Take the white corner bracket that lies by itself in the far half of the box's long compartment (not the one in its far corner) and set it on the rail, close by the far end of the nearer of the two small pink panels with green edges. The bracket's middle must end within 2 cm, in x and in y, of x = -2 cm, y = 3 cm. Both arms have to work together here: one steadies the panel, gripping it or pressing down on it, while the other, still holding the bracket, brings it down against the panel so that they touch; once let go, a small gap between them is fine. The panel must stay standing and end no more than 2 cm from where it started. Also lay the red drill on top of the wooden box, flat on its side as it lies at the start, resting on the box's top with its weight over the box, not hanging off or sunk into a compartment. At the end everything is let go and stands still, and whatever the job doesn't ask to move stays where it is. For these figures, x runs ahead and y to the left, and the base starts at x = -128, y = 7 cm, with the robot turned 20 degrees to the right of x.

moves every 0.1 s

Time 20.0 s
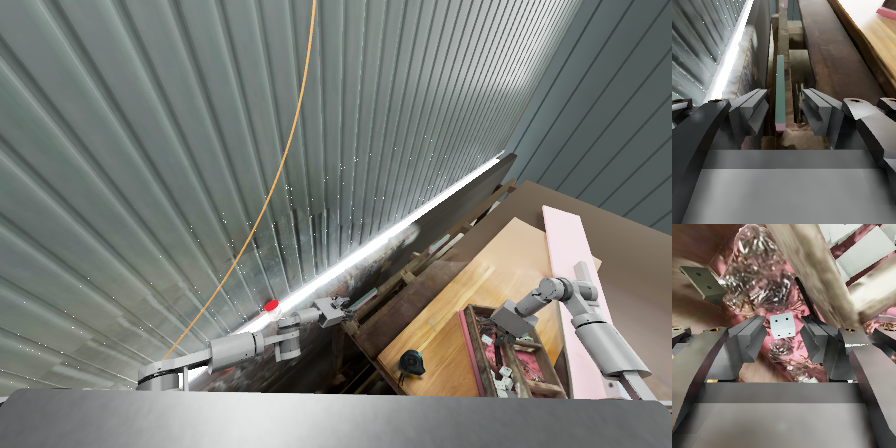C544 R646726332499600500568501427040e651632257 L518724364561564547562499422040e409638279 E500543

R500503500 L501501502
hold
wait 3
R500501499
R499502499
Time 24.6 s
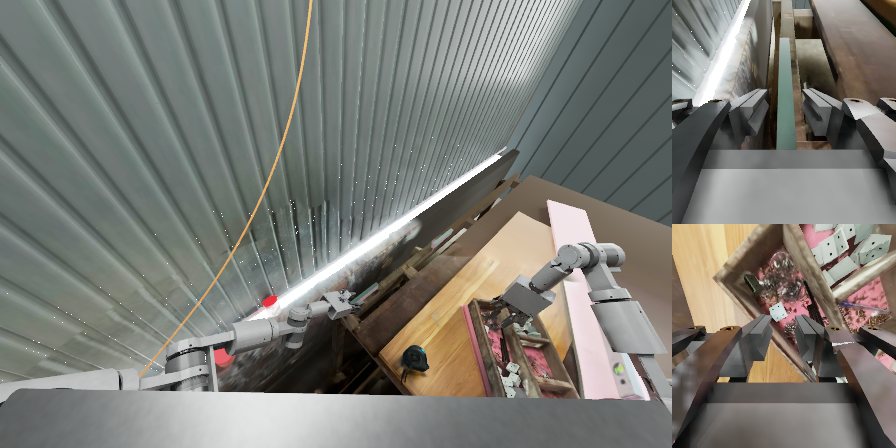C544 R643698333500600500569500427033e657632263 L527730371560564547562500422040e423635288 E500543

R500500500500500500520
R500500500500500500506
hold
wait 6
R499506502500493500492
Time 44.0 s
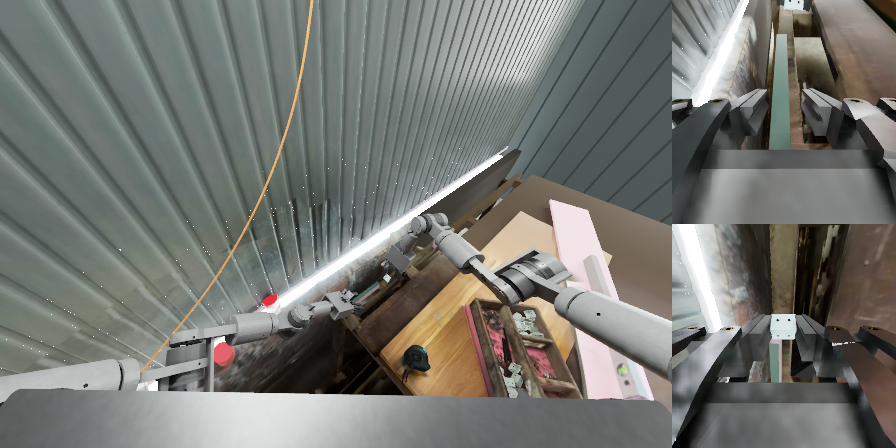C544 R562722393491599508562512423027e602620319 L529730371560564547562499421040e423633294 E500543

R491499510e488492507
R496498505e496498502
hold
hold
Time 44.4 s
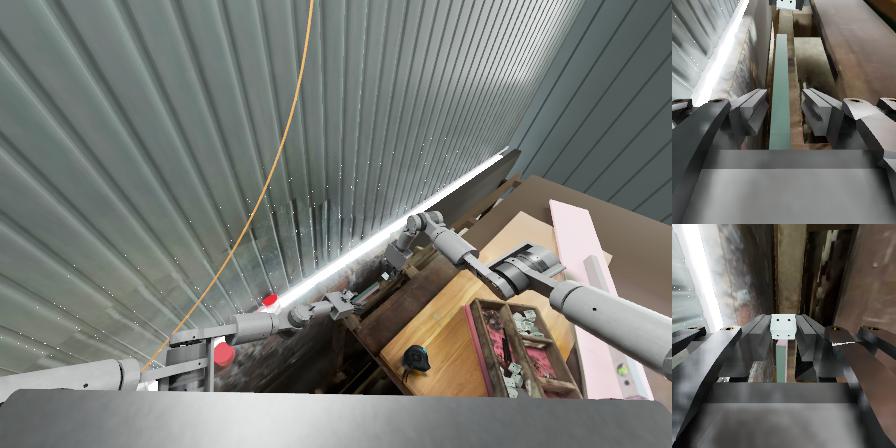C544 R561721395492599509562512423027e599618320 L529730371560564547562499421040e423633294 E500543

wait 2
R499507499501501500490 L500501500500499500492
R498512498 L499500501500499500492
R497512497 L499500501500500500488
R497510497 L498501502500499500494
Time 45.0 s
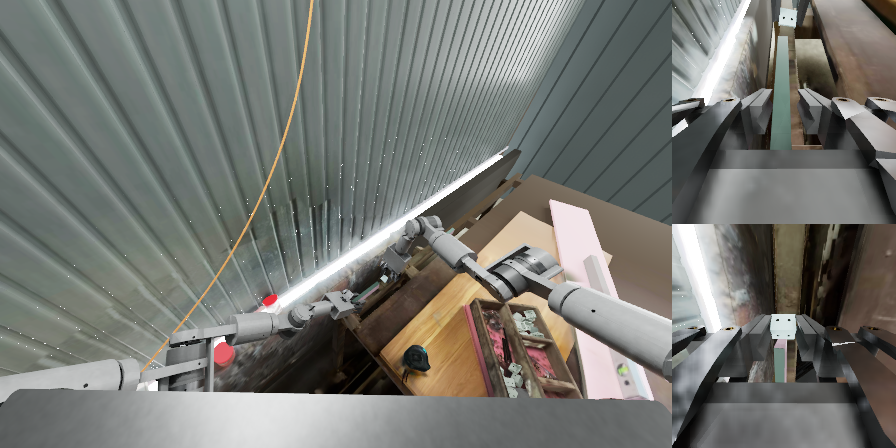C544 R560725394492599509561512422027e598618320 L529730371560564547563499422029e423633294 E500543

R498510498 L499500502
R498507499
R498506499 L500501500500500500492e498498506
R498507499 L500501500500500500492e497497507
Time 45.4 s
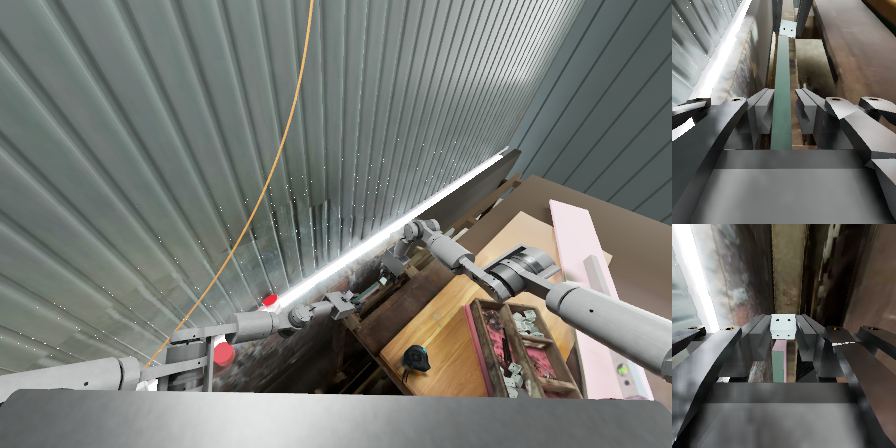C544 R559729393492599510561512422027e597618320 L530730371560564548563498423020e423632295 E500543

R498506498 L499500501501501501486
R498505498 L500500500500500500489
R498506499 L500501500500500500490
R498505499 L500501500500500501494
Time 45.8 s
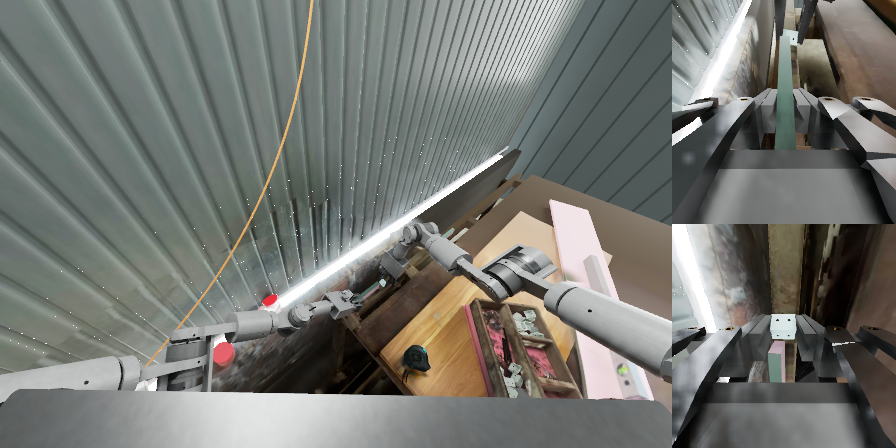C544 R559731392492599510561512422027e595618320 L529730372560564548563499422016e422632295 E500543

R499503500 L500500500500500500494
R499503499 L499500500500500500494
R497503498
R497503498
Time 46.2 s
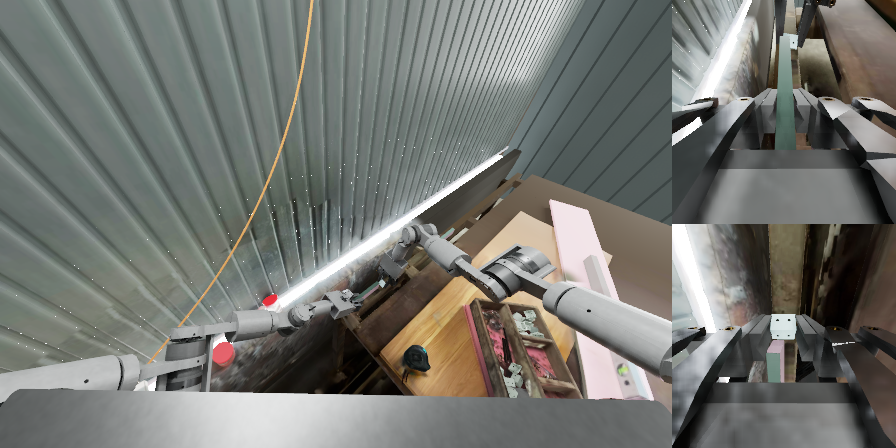C544 R558732392492599510562512422027e594618320 L529730372560564548563499422016e422632296 E500543

R498502499
R498501498 Le498497507
R498501498 Le498497508
R497502499
